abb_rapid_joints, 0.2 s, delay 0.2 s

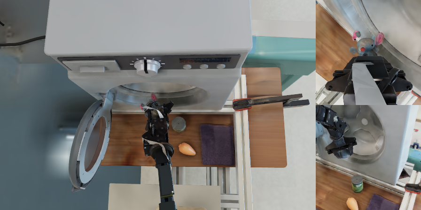R joints 12 3 35 6 31 -39, 308 76 157, 33 9 -94, 70 -69 18, 31. Camera 168 -4 927, 21 11 -97, 4 -99 -10
MoveAbsJ [12.3,3.5,34.6,6.0,31.1,-39.3], vmax, fine, tool0;
g_MoveTo 31.1;

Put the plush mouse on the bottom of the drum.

MoveAbsJ [10.7,10.3,25.0,4.0,33.3,-21.6], vmax, fine, tool0;
g_MoveTo 12.3;
